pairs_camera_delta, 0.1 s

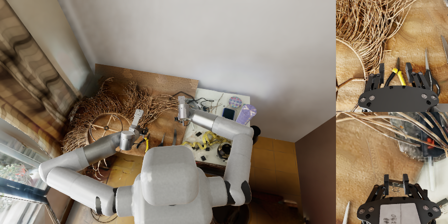R 86 55 1323, -1 20 98, 100 -5 2, 24. L -153 97 1175, 17 -16 97, 97 22 -13, 39. Camera 1224, 0 -50 -86

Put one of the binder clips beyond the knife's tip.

R: position x=-7 y=+6 z=+14 rotation rx=-0.6 ry=-0.7 rz=-0.2 grip=-24 | L: position x=-29 y=-20 z=-12 rotation rx=+2.9 ry=-0.1 rz=-1.0 grip=+1
